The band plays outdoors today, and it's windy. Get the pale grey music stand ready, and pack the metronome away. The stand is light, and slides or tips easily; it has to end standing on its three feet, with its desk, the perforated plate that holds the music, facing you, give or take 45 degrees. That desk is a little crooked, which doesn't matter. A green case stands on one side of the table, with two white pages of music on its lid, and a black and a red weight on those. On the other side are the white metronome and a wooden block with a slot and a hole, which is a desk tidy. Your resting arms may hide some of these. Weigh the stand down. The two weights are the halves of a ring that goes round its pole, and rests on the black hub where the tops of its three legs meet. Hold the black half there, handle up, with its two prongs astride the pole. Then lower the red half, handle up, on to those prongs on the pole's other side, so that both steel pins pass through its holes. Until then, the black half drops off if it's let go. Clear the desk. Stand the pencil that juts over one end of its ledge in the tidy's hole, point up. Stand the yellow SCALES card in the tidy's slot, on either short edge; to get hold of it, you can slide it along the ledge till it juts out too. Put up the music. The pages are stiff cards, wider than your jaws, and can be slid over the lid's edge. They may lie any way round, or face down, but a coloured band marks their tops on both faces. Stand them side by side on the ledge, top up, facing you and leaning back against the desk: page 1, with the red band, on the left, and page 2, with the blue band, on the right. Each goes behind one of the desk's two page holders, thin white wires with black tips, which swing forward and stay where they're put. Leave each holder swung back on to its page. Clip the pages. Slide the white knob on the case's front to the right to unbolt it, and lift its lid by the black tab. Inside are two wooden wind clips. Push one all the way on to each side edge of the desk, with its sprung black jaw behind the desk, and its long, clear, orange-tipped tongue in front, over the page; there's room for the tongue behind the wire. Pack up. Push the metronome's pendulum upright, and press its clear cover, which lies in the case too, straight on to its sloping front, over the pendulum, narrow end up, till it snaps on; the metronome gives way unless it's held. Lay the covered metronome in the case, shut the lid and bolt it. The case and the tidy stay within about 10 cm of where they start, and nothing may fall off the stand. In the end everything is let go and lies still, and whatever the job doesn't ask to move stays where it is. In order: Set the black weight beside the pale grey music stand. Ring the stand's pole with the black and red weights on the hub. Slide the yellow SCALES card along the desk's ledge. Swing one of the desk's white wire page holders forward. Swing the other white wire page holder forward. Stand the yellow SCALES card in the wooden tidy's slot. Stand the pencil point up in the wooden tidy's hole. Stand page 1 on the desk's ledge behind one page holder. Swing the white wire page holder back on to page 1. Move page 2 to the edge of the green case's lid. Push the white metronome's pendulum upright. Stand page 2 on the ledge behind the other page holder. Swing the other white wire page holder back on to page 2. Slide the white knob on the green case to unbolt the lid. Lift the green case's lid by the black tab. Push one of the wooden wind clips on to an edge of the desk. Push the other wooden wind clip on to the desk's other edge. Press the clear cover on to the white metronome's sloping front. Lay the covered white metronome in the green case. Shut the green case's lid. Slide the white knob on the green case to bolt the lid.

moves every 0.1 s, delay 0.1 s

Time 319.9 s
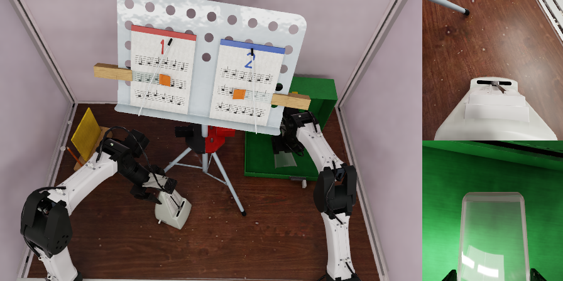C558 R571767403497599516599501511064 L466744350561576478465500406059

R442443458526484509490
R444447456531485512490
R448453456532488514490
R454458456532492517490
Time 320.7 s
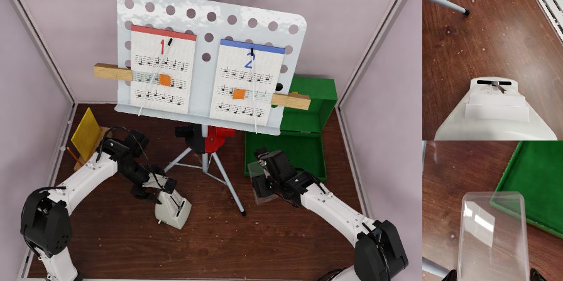C558 R542748361469580550591509542064 L466744350561576478465500406059

R439457467537487528490
R433464472537481528490
R428466474537476529490
R425464481536474529490
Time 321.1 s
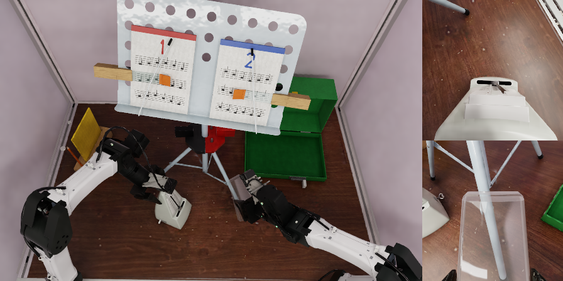C558 R526745348447560559580513559064 L466744350561576478465500406059

R422463485536472529490
R424465490532473528490
R430466491529474528490
R442467493525478526490
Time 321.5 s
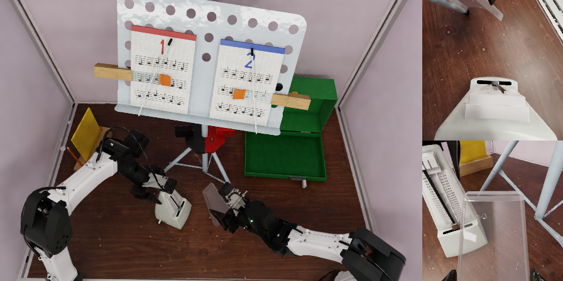C558 R505748344424536554561509579064 L466744350561576478465500406059

R449464495523481525490
R456460496521484524490
R462460496519486523490
R472465494516489519490
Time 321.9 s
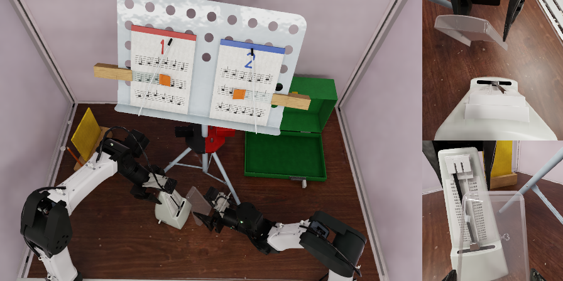C558 R492750344412520544546507588064 L466744350561576478465500406059

R479470494513491516490
R486470494511493513490
R490470494510495511490
R493472494509496509490
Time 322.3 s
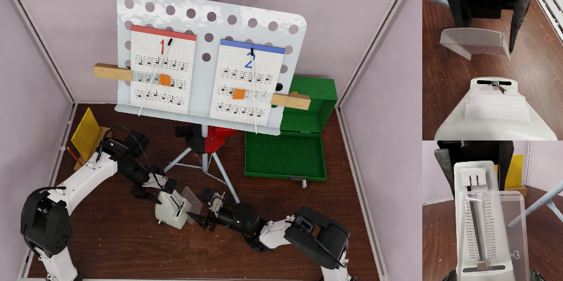C558 R487749344409510539540505592064 L466744350561576478465500406059

R495475495508497508490
R495477496507498507490
R495478496507498507490
R495479496507498507490
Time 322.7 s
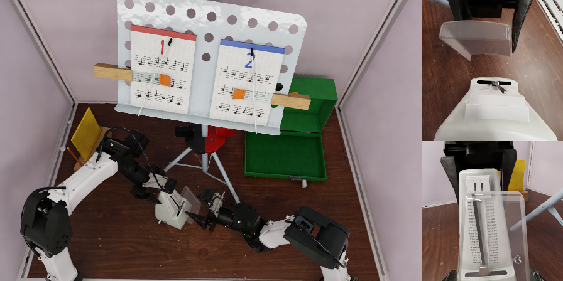C558 R487748344408508538539504592064 L466744350561576478465500406059

R495479496507498507490
R495479496506498507490
R495479496506498506490
R495479496506498506490
R495480496506498506490
R495480496506498506490
R495479496506498506490
R495480496506498506490
R495480496506498506490
R495480496506498506490
R495479496506498506490
R495479496506498506490
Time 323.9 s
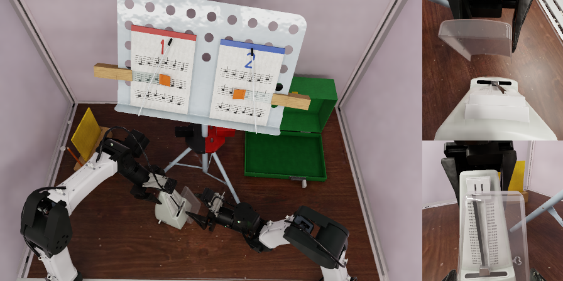C558 R487748344408507538539504592064 L466744350561576478465500406059

R496481496506498506490
R497483497505499505490
R497484497505499505490
R497485497504499505490
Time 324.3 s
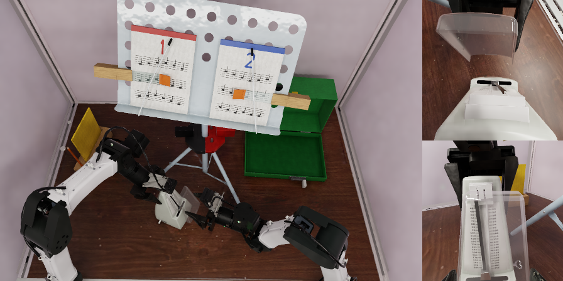C558 R486746344408505538538503592064 L466744350561576478465500406059

R497485497504499505490
R498485497504499504490
R498486497504499504490
R498486498504499504490
R498486498504499504490
R498486498504499504490
R498486497504499504490
R498486497504499504490
R498487498504499504490
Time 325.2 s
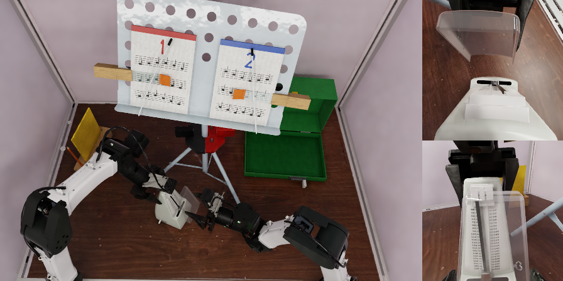C558 R486746344408505538538503592064 L466744350561576478465500406059

R498488498504499504490
R498488498503499504490
R498489498503499503490
R498490498503499503490
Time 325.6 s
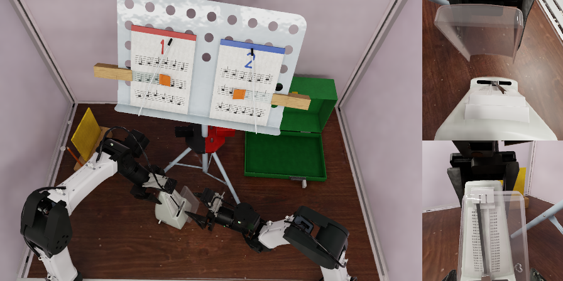C558 R486745344407504538538502593064 L466744350561576478465500406059

R498490498503499503490
R498490498503499503490
R498490498503499503490
R498490498503499503490
R498491498502499503490
R499493498
R500496499
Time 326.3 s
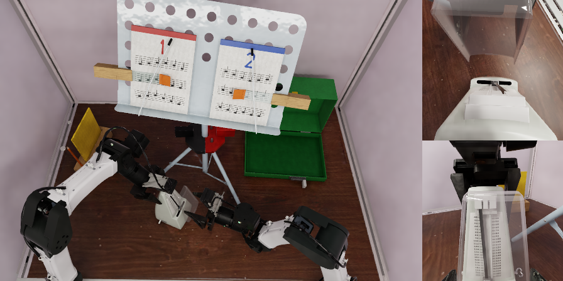C558 R485744343407501537537501593064 L466744350561576478465500406059

R500498500
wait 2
R497499500
R494499500
R490500500500500499490
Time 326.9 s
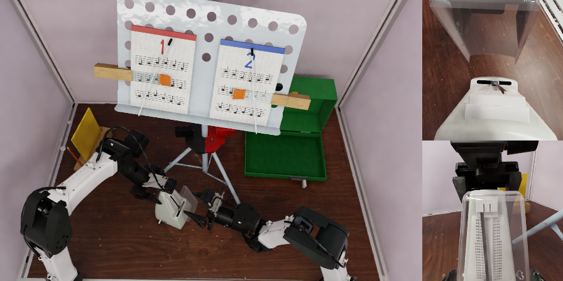C558 R485743343407500537537501593064 L466744350561576478465500406059

R488503500
R488508501499500497490
R489513503499500496490
R490515505498501495490
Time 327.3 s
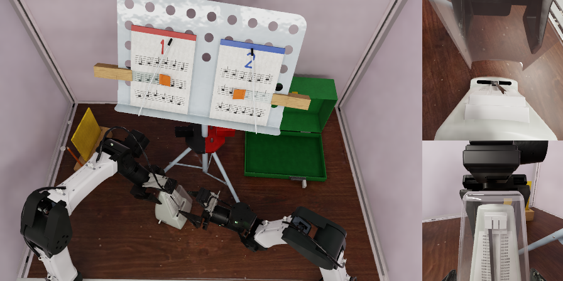C558 R481739342406496535535500594064 L466744350561576478465500406059

R491515505498501495490
R493514504498501496490
R494513504498502496490
R496514504497502496490
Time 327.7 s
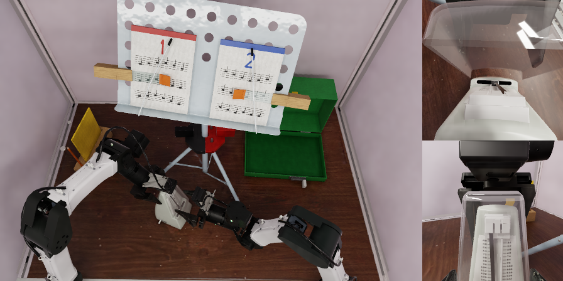C558 R478741343406497534534499594064 L466744350561576478465500406059

R498512503498502496490
R500511503498502496490
R501511504498502496490
R501511504498502496490
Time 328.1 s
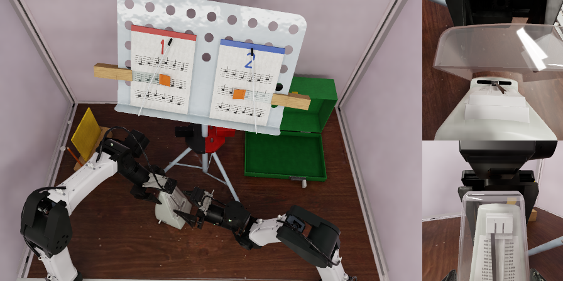C558 R477741343406497534534499594064 L466744350561576478465500406059

R501511504498502497490
R501511503498502497490
R501510503498502497490
R501510503498502497490
R501509503498502497490
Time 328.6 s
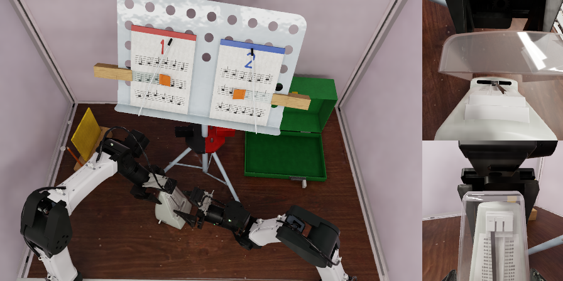C558 R477741343406498534534499594064 L466744350561576478465500406059

R501509503498502497490
R501509503498502497490
R501509503498502497490
R501509504498502497490
R501509503498502497490
R501507503498502498490
R501506503498502498490
R501505503
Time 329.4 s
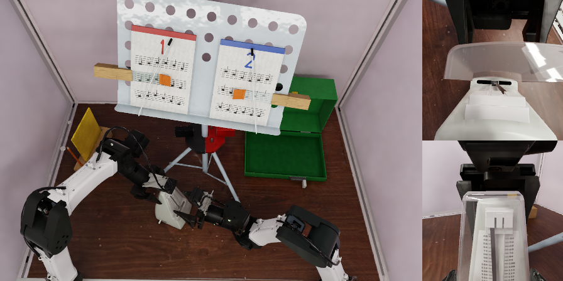C558 R477742343406499534534499594064 L466744350561576478465500406059

R501505503
R501504503
R501504503
R501503502
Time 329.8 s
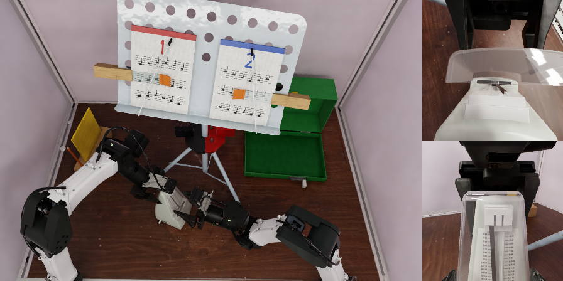C558 R477743343406500534534500594064 L466744350561576478465500406059

R501502502
R501502502
R501502502
R500502503
R499503504
R499502504
R500503504
R501503503
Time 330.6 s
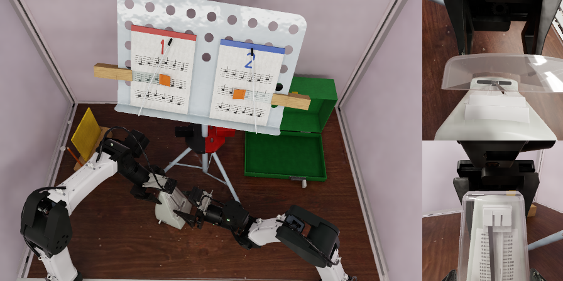C558 R477743344406501535535500594064 L466744350561576478465500406059

R501503503
R501503503
R501502503
R501503503
R501502503
R501502503
R501502503
R501502503
R501502503
R501502503
R501502503
R501502502
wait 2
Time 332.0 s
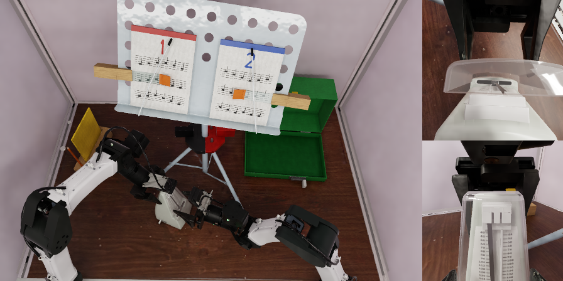C558 R477744344406501535535500594064 L466744350561576478465500406059

hold
R500500501
R500500503
R500500502
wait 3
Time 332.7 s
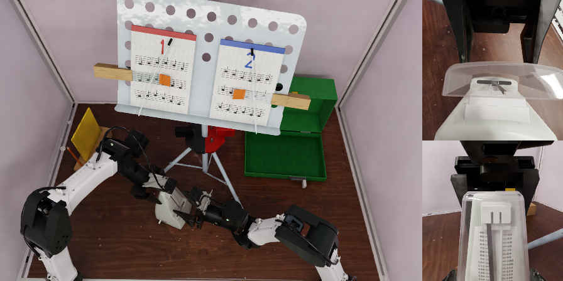C558 R477744344406501535535500594064 L466744350561576478465500406059

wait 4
R500500502
R501500504
R500500504
R501501503
hold
hold
hold
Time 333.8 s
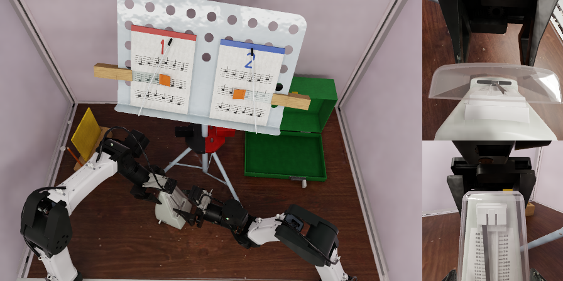C558 R477744345407501536536500593064 L466744350561576478465500406059

hold
hold
hold
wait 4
R498500500
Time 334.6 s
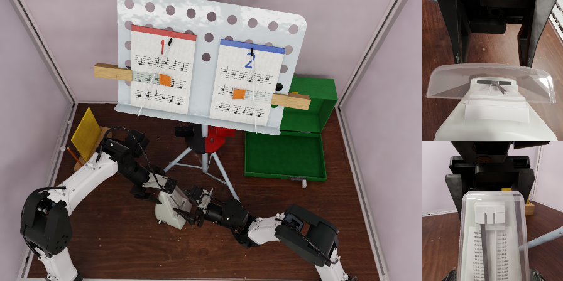C558 R477744346407501536536500593064 L466744350561576478465500406059

R496500500
R494501501
R492500501
R491501501
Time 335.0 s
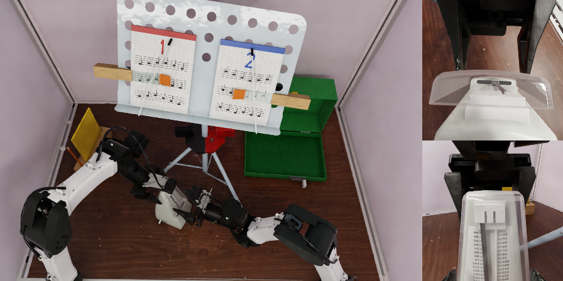C558 R476745346406501535535500594064 L466744350561576478465500406059

R489501501
R488502503
R488503503
R489504504
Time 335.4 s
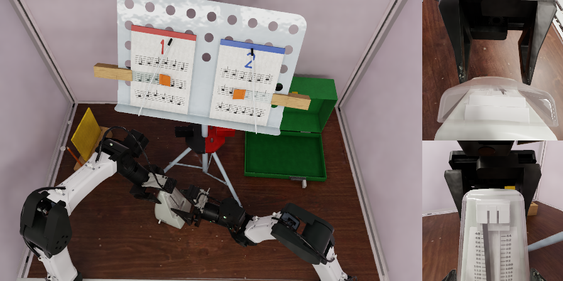C558 R474745346406501534534500594064 L466744351561576478466500406059

R489504504 L502500498
R491504504 L504500497
R493504503 L505500497
R494504502 L506500496499502498490
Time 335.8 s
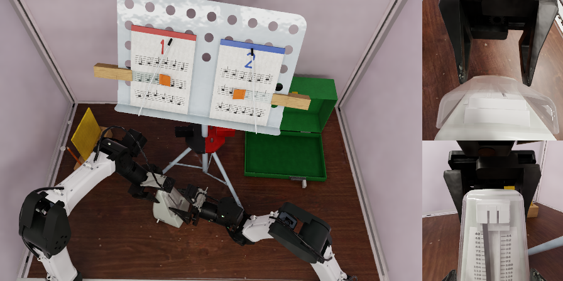C558 R473745347406500533533500594064 L464744351560577480467500405059

R495504502 L507500495499502498490
R497504502 L507500495499502498490
R499503501 L506500495499502498490
R502502500 L507500495499502498490
R505501498 L507500496499502498490
R507501497 L506500495498502498490
R509500495 L506500495499502498490
R509500495 L507500496499502498490
R508500495 L506500496499502498490
R506500495 L505500497499502498490
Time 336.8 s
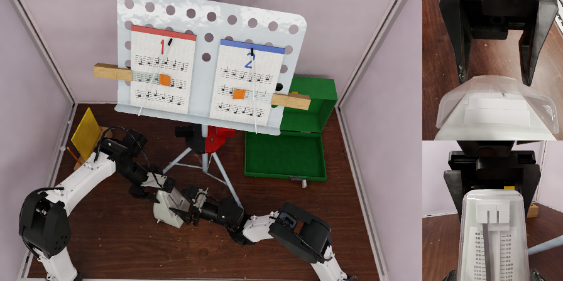C558 R473745347406500533533500594064 L465744351560577480467500405059

R506500496 L505500497499502498490
R506500496 L505500497499502498490
R506500496 L505500497499502498490
R506500496 L505500497499502498490
R506500496 L505500497499502498490
R505500496 L504499498
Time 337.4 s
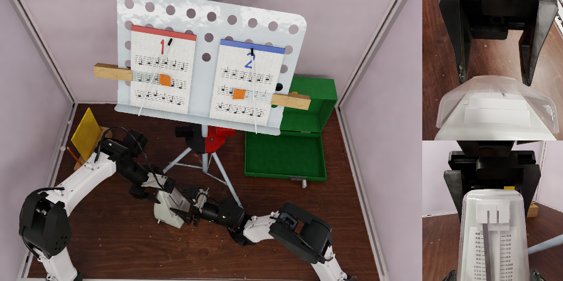C558 R474745346406500534534500594064 L465744351560577479467500406059

R503500499 L502499499
hold
hold
hold
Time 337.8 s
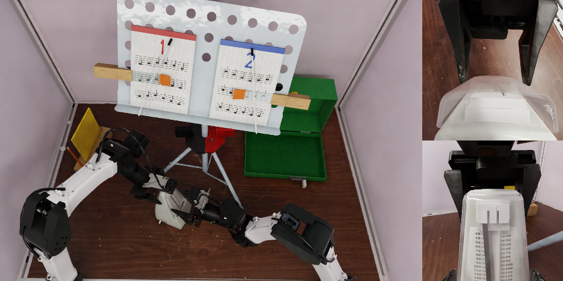C558 R475745346406501534534500594064 L466744350560577479466500406059

R501500501500501499527
R501500501500501499527
R501500501500501500526
R499497500
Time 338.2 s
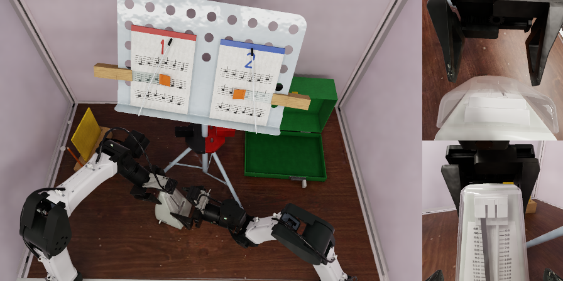C558 R476747346406504535535501594089 L466744350560577479466500406059

R498493500
R498492500502499502500
R498492499502499502500
R496496499501499501500
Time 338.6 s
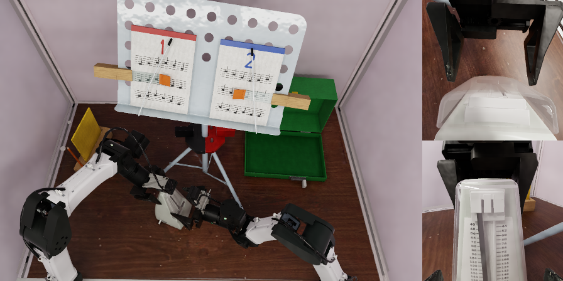C558 R476747346407504536536501593089 L466744350560577478466501406059

R494500499500499499500
R492505501499499497500
R490510502499499495500
R487511502499499494500
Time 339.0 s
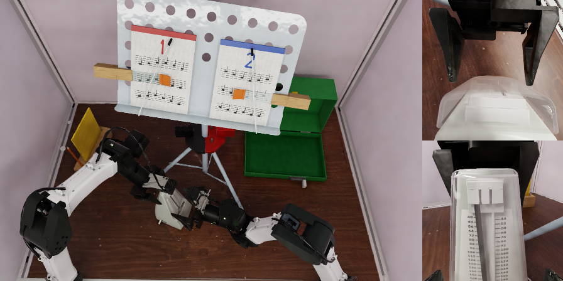C558 R476750346407508536536501593089 L466744350560577478465501406059

R484510503499499494500
R481508503500498495500
R480509502500498496500
R481509501501498498500
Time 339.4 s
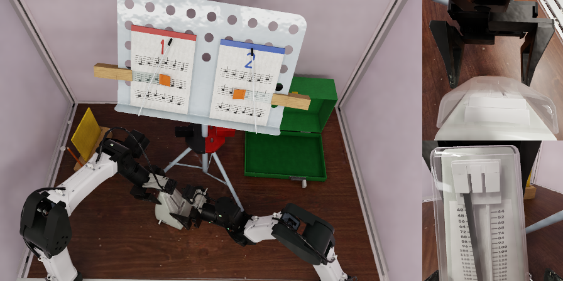C558 R474752347408514536537502593089 L466744350560577478465501406059

R482510501501498498500
R485508500502498499500
R487503500502498500500
R489501499503498501460
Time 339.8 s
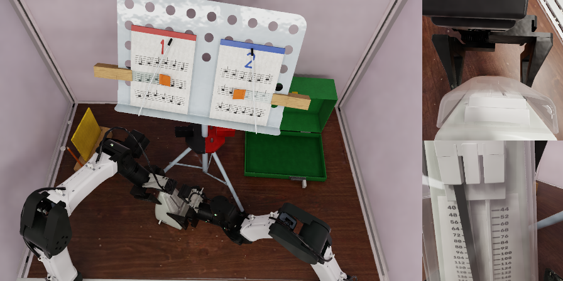C558 R472754348408517536537503593089 L466744350560577478465501406059

R489500499503498501460
R491500502503499501460
R491500502503498501460
R492500503503498501460
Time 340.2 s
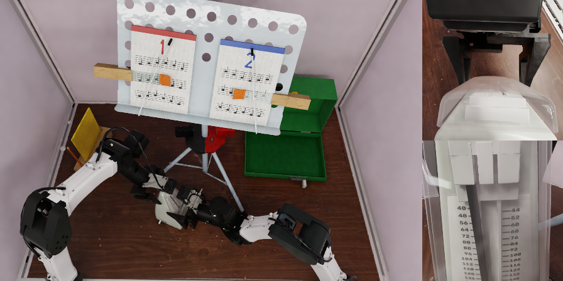C558 R471754347408517536537503593075 L466744350561576478465501406059

R491500502503498501460
R491500502503498501490
R491500502503498501490
R491500502503498501490
R491500502503498501490
R491500502503498501490
R493500501503498501490
